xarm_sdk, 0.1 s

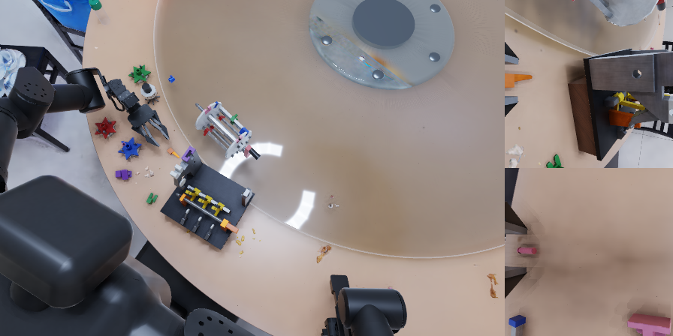R 110 -524 25, -36 -20 -91, 50 -87 -1, 34. L 350 251 51, -23 -83 -50, -96 26 1, 32. Camera 162 -221 1010, 26 16 -95, 52 -85 0
right.set_servo_cartesian([110.5, -524.0, 25.5, -179.7, 24.7, 30.1])
right.set_gripper_position(271)
left.set_servo_cartesian([349.9, 250.8, 51.1, 178.9, -60.0, -104.2])
left.set_gripper_position(255)

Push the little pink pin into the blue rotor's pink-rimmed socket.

right.set_servo_cartesian([107.5, -525.3, 20.6, -179.4, 24.8, 30.1])
right.set_gripper_position(267)
left.set_servo_cartesian([350.0, 251.1, 51.0, 178.9, -60.0, -104.3])
